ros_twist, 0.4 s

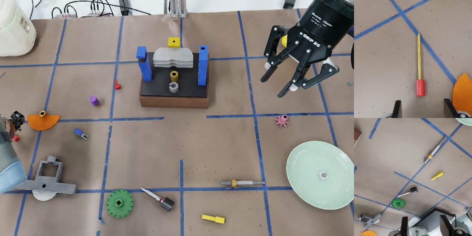R 455 -202 351, -35 42 -84, -80 -60 2, 43. L 475 529 65, 24 38 -89, 85 -53 0, 57. Camera 177 -28 802, 42 4 -91, -1 -100 -5

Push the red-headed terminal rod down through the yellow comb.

right_twist: {linear: {x: 0.000, y: 0.000, z: 0.000}, angular: {x: 0.00, y: 0.00, z: 0.00}}
right_gripper: {position: 0.043}
left_twist: {linear: {x: 0.009, y: 0.013, z: -0.030}, angular: {x: 0.00, y: 0.00, z: -0.02}}
left_gripper: {position: 0.031}
